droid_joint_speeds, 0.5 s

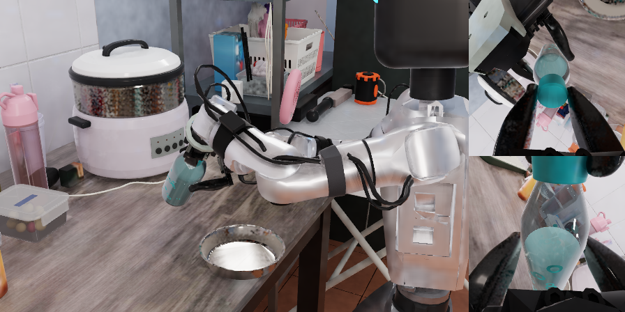R joints -35 -31 23 5 -10 10 19, 424 -62 166, 84 53 -14, 45 -52 73, 67. L joints -77 34 -41 30 46 -50 -45, 392 -17 219, 45 -57 -69, 14 80 -58, 35. Camera 49 831 597, 28 -88 -39, -95 -30 -1

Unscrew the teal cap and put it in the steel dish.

[0.00, 0.00, 0.00, 0.00, 0.00, 0.00, 0.00, 0.38, 0.36, -0.30, 0.45, -0.53, -0.60, 1.88, -0.77, 0.82]
